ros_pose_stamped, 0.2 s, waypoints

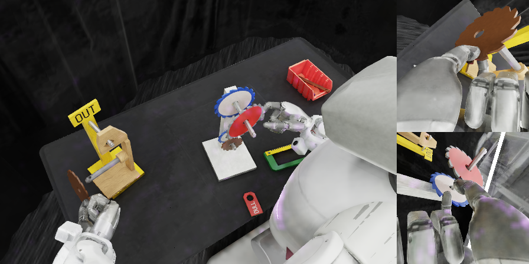R 377 -71 220, 19 97 17, -98 18 8, 14, tips -41 -84 195, -40 -102 194, -24 -78 98, -3 -82 92, 18 -87 80. L 497 453 151, 98 7 -20, 5 -100 -8, 2, tips -39 87 190, -40 95 189, -25 75 101, -5 78 96, 15 81 86. Camera 65 416 960, 44 -35 -83, -61 -80 1
right_pose: {position: {x: 0.3765, y: -0.0706, z: 0.2196}, orientation: {x: -0.389, y: 0.515, z: 0.508, w: 0.571}}
right_gripper: {position: 0.0137}
right_thumb: {thumb_x: -0.0412, thumb_y: -0.0836, thumb_z: 0.1950}
right_index: {index_x: -0.0397, index_y: -0.1023, index_z: 0.1943}
right_middle: {middle_x: -0.0235, middle_y: -0.0777, middle_z: 0.0980}
right_ring: {ring_x: -0.0026, ring_y: -0.0816, ring_z: 0.0916}
right_little: {little_x: 0.0176, little_y: -0.0866, little_z: 0.0802}
left_pose: {position: {x: 0.4969, y: 0.4527, z: 0.1512}, orientation: {x: -0.776, y: 0.007, z: -0.629, w: 0.049}}
left_gripper: {position: 0.0022}
left_thumb: {thumb_x: -0.0391, thumb_y: 0.0866, thumb_z: 0.1904}
left_index: {index_x: -0.0396, index_y: 0.0947, index_z: 0.1893}
left_middle: {middle_x: -0.0255, middle_y: 0.0751, middle_z: 0.1006}
left_ring: {ring_x: -0.0051, ring_y: 0.0775, ring_z: 0.0961}
left_little: {little_x: 0.0152, little_y: 0.0805, little_z: 0.0857}

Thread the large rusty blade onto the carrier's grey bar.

right_pose: {position: {x: 0.3764, y: -0.0705, z: 0.2198}, orientation: {x: -0.389, y: 0.515, z: 0.508, w: 0.571}}
right_gripper: {position: 0.0160}
right_thumb: {thumb_x: -0.0409, thumb_y: -0.0841, thumb_z: 0.1948}
right_index: {index_x: -0.0395, index_y: -0.1017, index_z: 0.1940}
left_pose: {position: {x: 0.4999, y: 0.4429, z: 0.1649}, orientation: {x: -0.790, y: -0.030, z: -0.612, w: 0.007}}
left_gripper: {position: 0.0000}
left_thumb: {thumb_x: -0.0392, thumb_y: 0.0863, thumb_z: 0.1906}
left_index: {index_x: -0.0396, index_y: 0.0950, index_z: 0.1895}
left_ring: {ring_x: -0.0052, ring_y: 0.0776, ring_z: 0.0960}
